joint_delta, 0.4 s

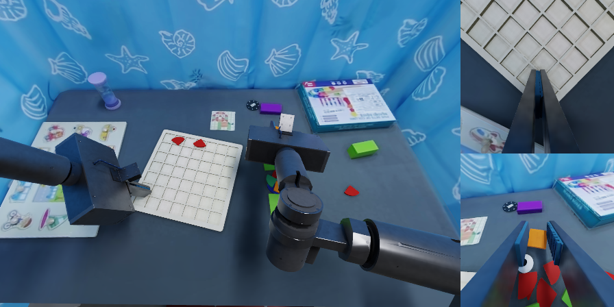R joints 137 -107 7 59 -11 -83 -88, 514 -75 48, 81 -12 -57, -16 -99 -1, 23. L joints -102 -74 131 -126 -25 102 6, 355 237 19, 18 -29 -94, -87 -50 -1, 0. Camera 199 48 468, 50 -1 -87, 1 -100 1

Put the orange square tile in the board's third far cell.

R528504455492532579492477
